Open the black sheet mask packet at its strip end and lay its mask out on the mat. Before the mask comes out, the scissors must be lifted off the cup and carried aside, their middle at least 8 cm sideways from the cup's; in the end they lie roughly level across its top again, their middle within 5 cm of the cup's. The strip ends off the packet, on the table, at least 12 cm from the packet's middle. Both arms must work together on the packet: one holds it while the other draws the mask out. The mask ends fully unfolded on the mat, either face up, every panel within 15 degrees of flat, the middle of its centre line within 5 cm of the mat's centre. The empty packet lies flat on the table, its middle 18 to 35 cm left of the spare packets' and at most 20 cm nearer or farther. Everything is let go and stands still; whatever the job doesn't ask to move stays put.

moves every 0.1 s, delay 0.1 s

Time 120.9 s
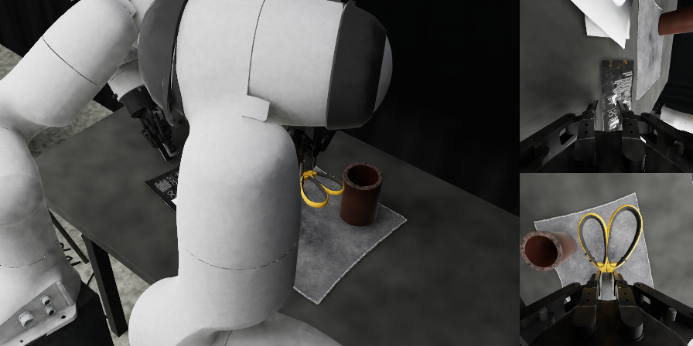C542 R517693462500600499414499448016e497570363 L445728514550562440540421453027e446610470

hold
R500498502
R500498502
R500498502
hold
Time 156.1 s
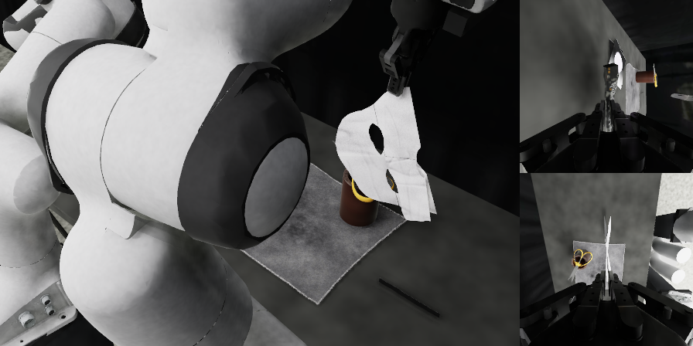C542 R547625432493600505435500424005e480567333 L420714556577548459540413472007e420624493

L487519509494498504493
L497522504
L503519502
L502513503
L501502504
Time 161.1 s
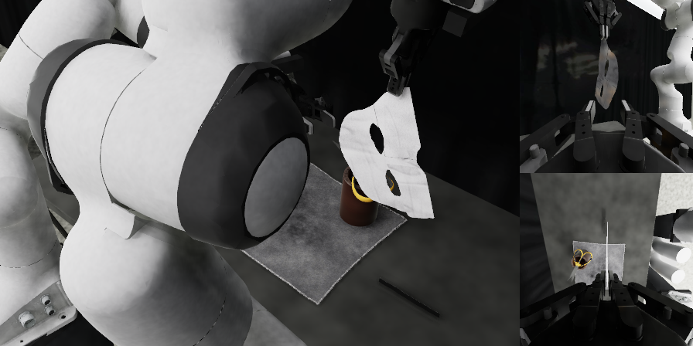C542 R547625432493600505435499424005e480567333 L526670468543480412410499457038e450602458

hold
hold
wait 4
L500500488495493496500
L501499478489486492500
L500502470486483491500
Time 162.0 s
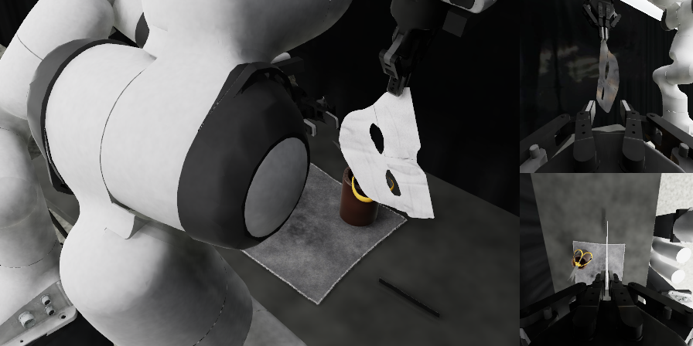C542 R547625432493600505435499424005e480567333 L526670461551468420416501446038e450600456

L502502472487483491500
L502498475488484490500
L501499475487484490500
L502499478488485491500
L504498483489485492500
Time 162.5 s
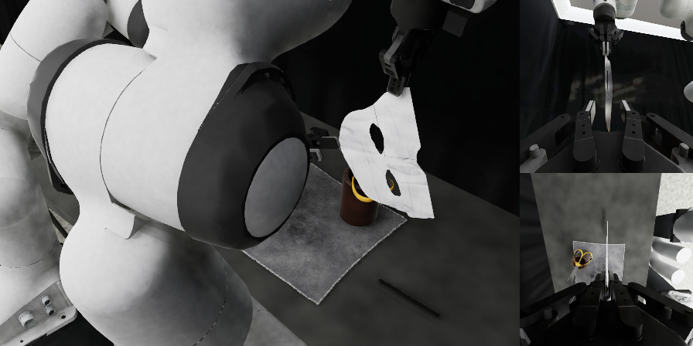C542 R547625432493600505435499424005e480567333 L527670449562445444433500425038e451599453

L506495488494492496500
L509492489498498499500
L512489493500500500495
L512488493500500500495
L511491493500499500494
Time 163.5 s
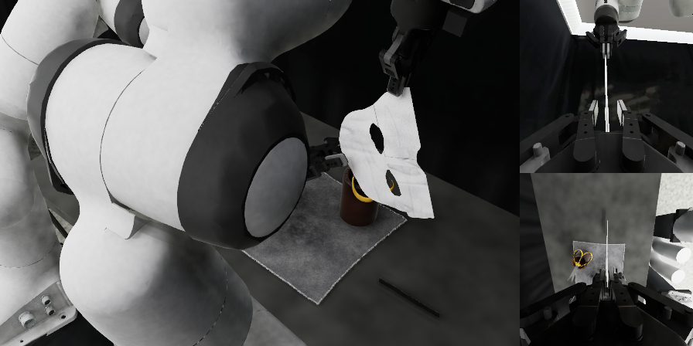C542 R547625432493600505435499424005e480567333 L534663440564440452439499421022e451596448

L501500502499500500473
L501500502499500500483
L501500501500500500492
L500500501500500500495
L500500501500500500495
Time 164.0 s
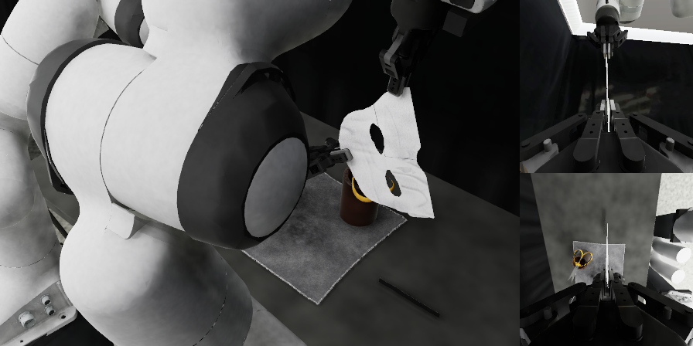C542 R547625432493600505435500424004e479567333 L534663440564440452439498421005e451596448

L500500501500500500495
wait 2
R500500500500500500526
R500500501500500500526 L500500500
R500500501500500500523
R500500501500500500513
R502486500
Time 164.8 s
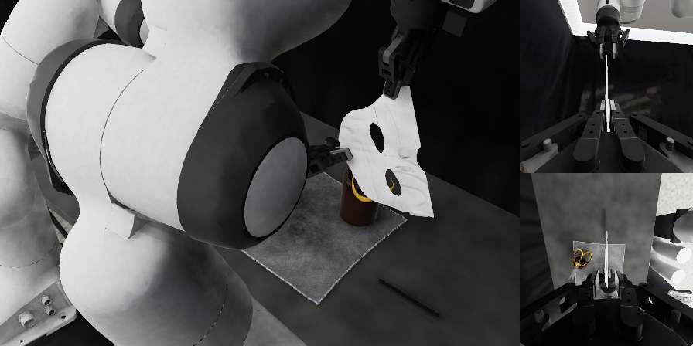C542 R547625432493600505435500424030e480567333 L534663441564440452439498421005e451596448

R503472499
R508473490501500502508
R513486482502500504508
R522504472504500506521 L496502498498503507495
R524508467505500506516 L491505496496507515495
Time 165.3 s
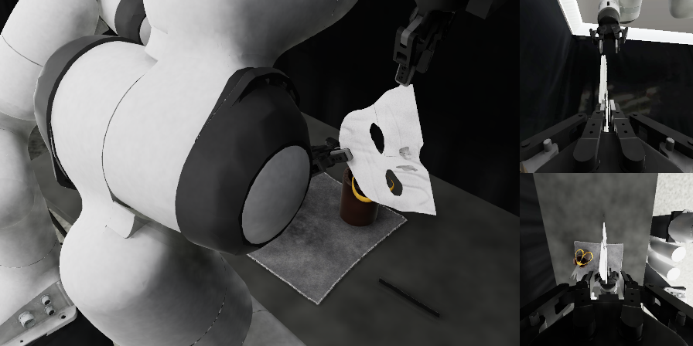C542 R553616425489599508435499424042e480567332 L534664440565441451437495422005e449594448

R524510464506500506528 L488504495496508519495
R524509465506500506519 L488503496496508519495
R522508470506499506531 L490505495496508519495
R519507474505499505524 L489506495497508518495
R512505484503500503515 L489505495498507518495
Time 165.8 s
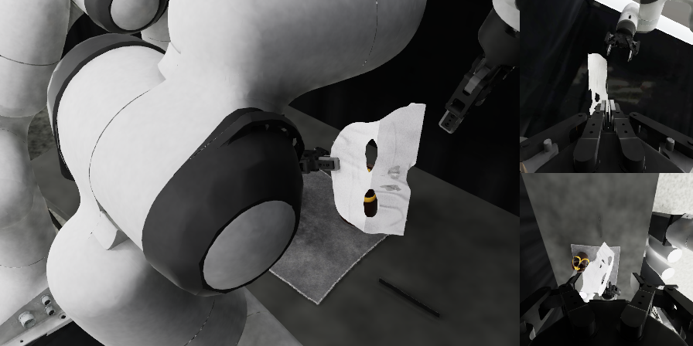C542 R566621406478596519435500424082e481567328 L527668437574464443433463435005e439584443

R507503490502500502506 L489505496499507519495
R502501496 L488505495500508519495
R501500498 L488505496500509519495
L488506496501508519495
L489506495502507518495
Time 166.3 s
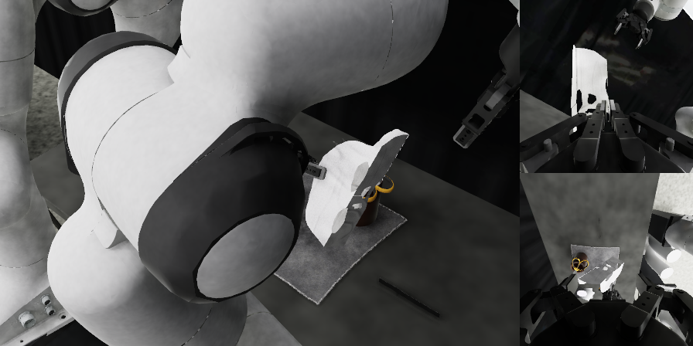C542 R567622404477595520435500424085e482567328 L522671435573488433440443444005e429576438

L488505494503508518495
L488506496504508519495
L488506497504508519495
L489505496504508518495
L488506495505508518495
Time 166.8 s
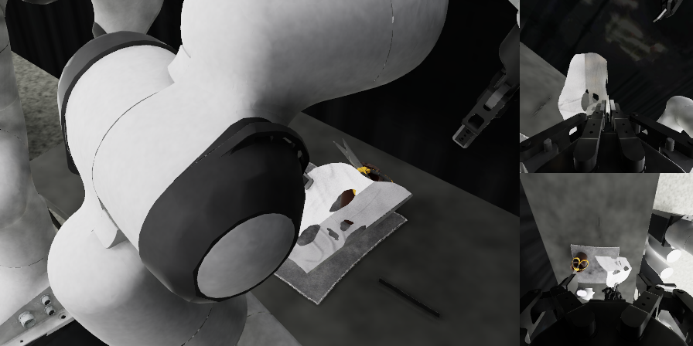C542 R567622405477595520435500424085e482567328 L516675432562516423454428448005e419571434

L488507497507508518495
L488505496508508517495
L488505496508508517495
L489506496508507517495
L489506497509507517495
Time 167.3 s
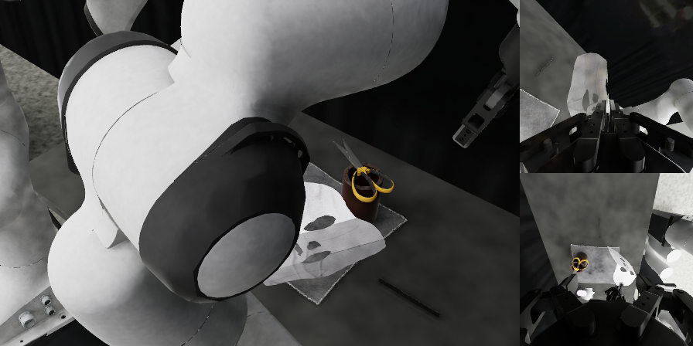C542 R567622405477595520435500424085e482567328 L510678430540543419470423444005e413569430

L488506497511508516495
L488505496511508515495
L488505496511508515495
L488506497511508516495
L494509500507504509495
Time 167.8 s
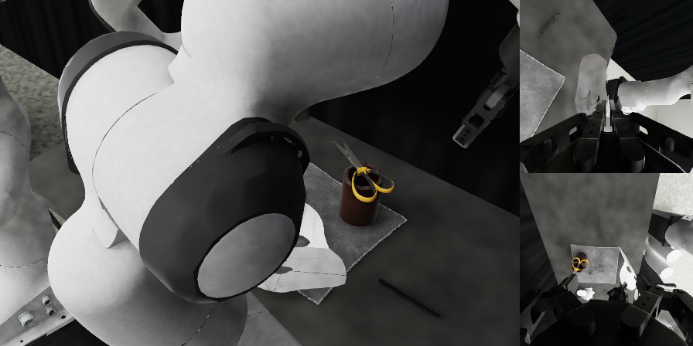C542 R567622405477595520435500424085e482567328 L503682428511567426483428432005e412568428

L499511501
L499516502
L500514500
L502506500
L501502500
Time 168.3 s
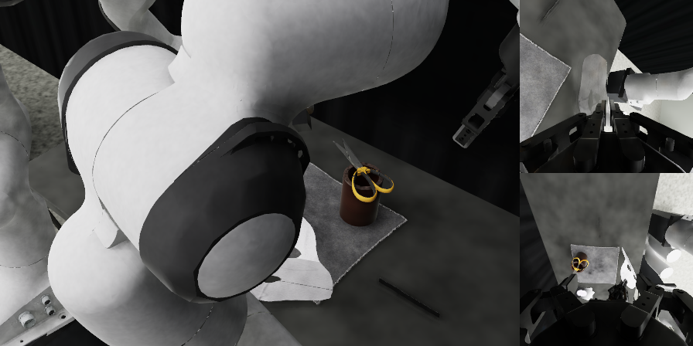C542 R567622405477595520435500424085e482567328 L503688428509568428483429431005e415569428

hold
hold
hold
L504502515
L507504529
L508506534
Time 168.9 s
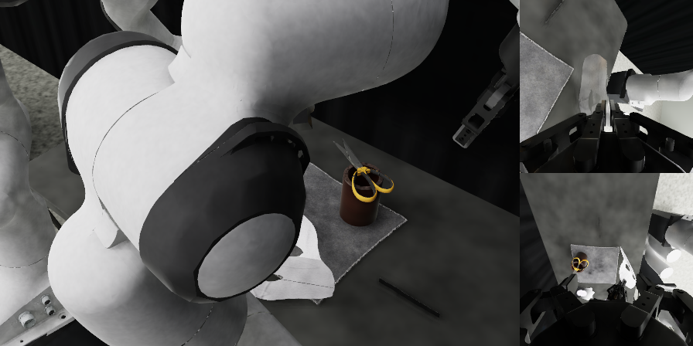C542 R567622405477595520435500424085e482567328 L504688434511569428484430431005e418570430

L507506531
L508505530
L507505532
L507505532
L508504532
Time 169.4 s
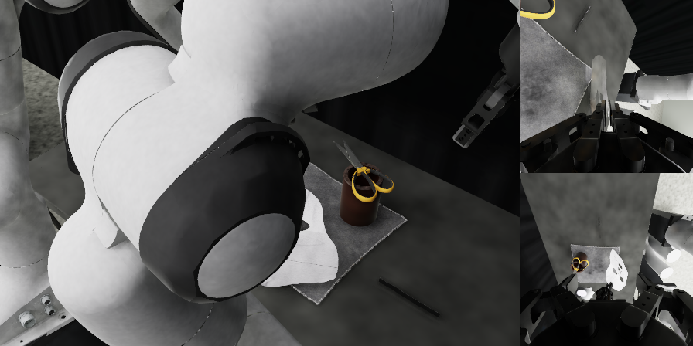C542 R567622405477595520435500424085e482567328 L508691451511568428483430431005e428575435

L507504531
L506510530499500501495
L507515529498500501495
L507515525
L507518522497501501495
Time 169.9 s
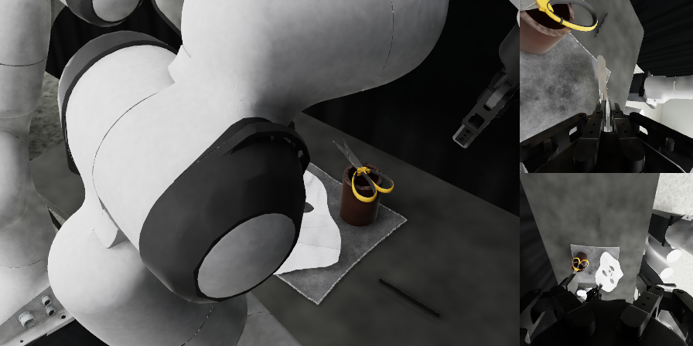C542 R567622405477595520435500424085e482567328 L511698466510567427484428432005e439583442

L506521520
L505524521497500500495
L505525519496500500495
L506524518495500501495
L506523517496500501495
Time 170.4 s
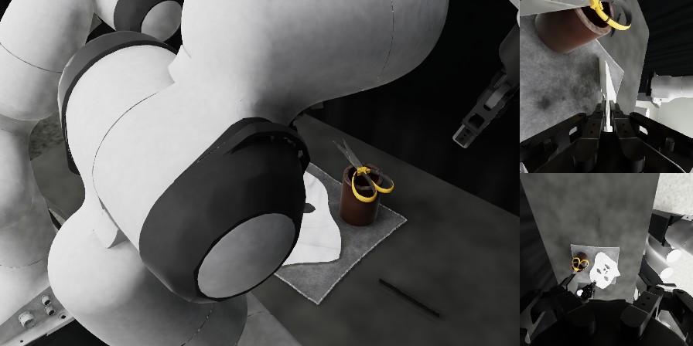C542 R567622405477595520435500424085e482567328 L514710477509563423485424436005e449595451

L505521514496500501495
L504516512496500501495
L504514512496500501495
L504511508
L503507507498500500495
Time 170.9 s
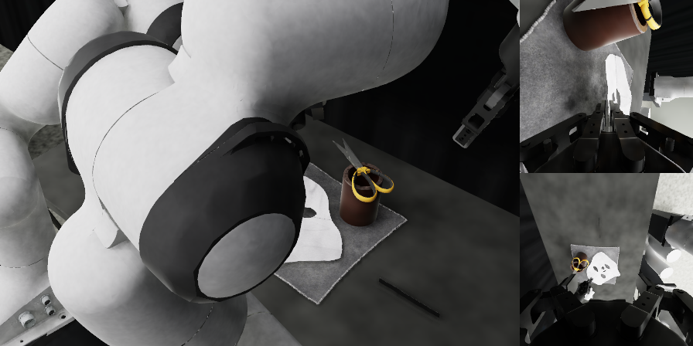C542 R567622405477595520435500424085e482567328 L515720483508558419486420441005e454608459

L503504506
L502506507498500501495
L502506506
L503504505498500501495
L503503505
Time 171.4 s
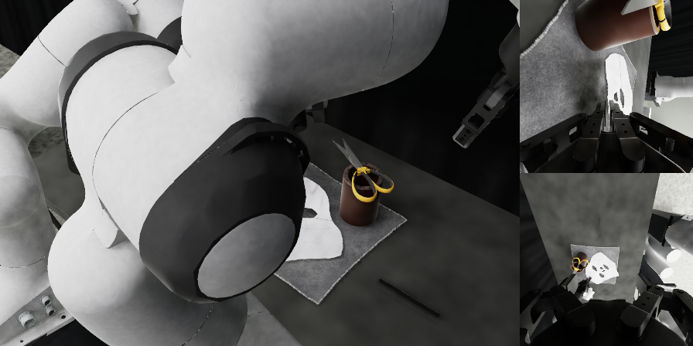C542 R567622405477595520435500424085e482567328 L516722486507557418487419443005e455613462

L502504506498500500495
L501503504
L501501502
hold
hold
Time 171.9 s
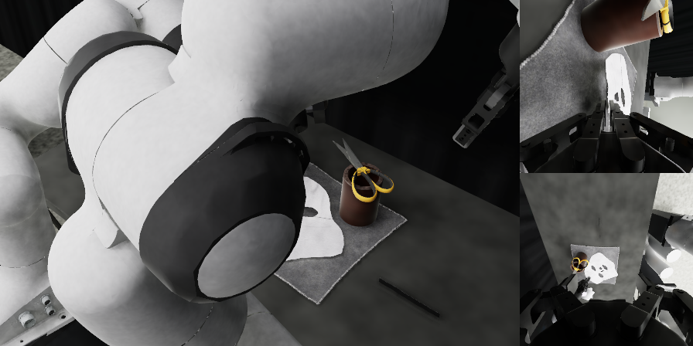C542 R567622405477595520435500424085e482567328 L516723487507555417486418444005e456616464

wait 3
L501500503
L501500506
L501501508
L500501508
L500500505
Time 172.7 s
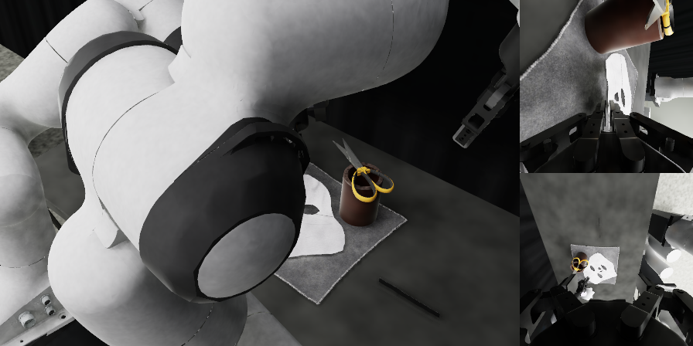C542 R567622405477595520435500424085e482567328 L517724490508555417487418444005e456617465

L500500502
hold
hold
L499503500499500500514
L499506501499500500505
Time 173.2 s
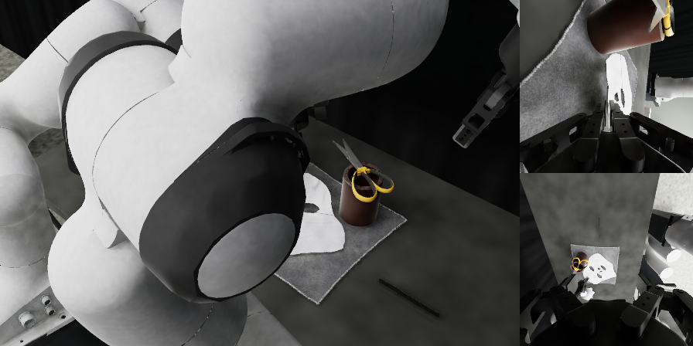C542 R567622405477595520435500424085e482567328 L517724490508555417487418444007e456619466

L499509503500500500514
L500508505500500500506
L500504512500500500509
L499501518
L496495523
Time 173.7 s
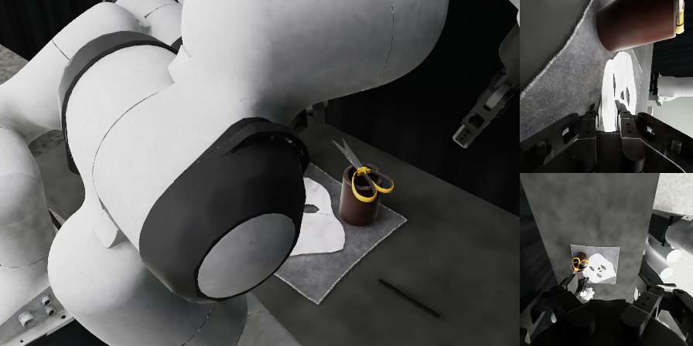C542 R567622405477595520435500424085e482567328 L517727494507555417487418444022e455621467

L495492523501500500500
L490475510507500501513
L485460497513501501513
L481448488517501501522
L480450488516500501513
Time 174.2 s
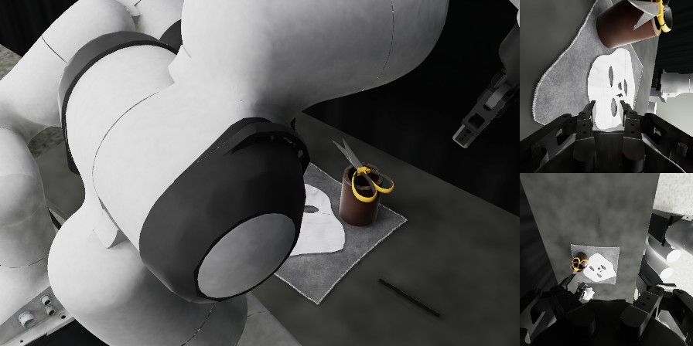C542 R567622405477595520435500424085e482567328 L511711499506568427487428432036e452610462

L481463492513499501524
L483468493511499501517
L489476494508500501509
L492484495505500501500
L496496499
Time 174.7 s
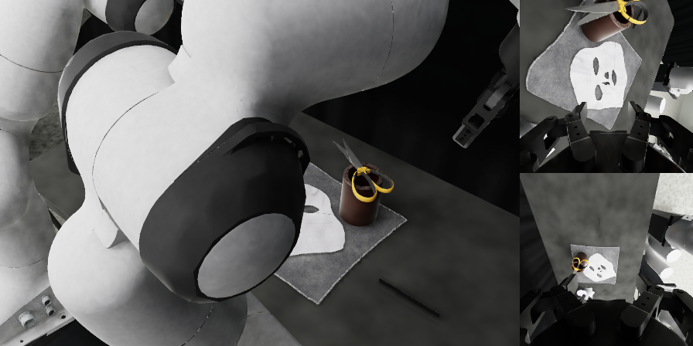C542 R567622405477595520435500424085e482567328 L505695496505580440489441420060e443588447

L498500500
hold
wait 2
R495500497503500504500
R490500493506500508500
R489500491507500508500
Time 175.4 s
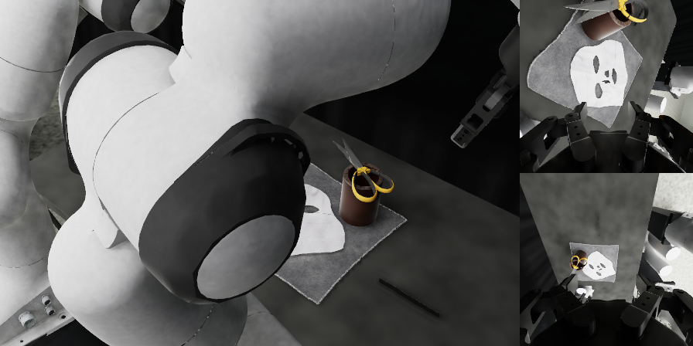C542 R565622403470592525435499424085e481567327 L504695496505580441489441420060e443587446

R489500493506500506500
R491500497504500504500
R495500497503500503500
R498500499
hold
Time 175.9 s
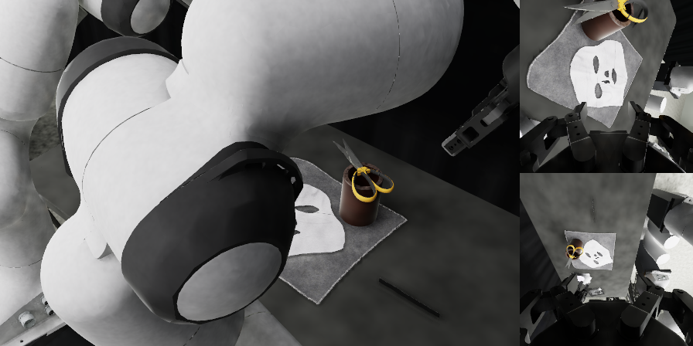C542 R562622401464589530435500424085e481568325 L504695496505580440489441420060e443587446

hold
hold
hold
hold
hold
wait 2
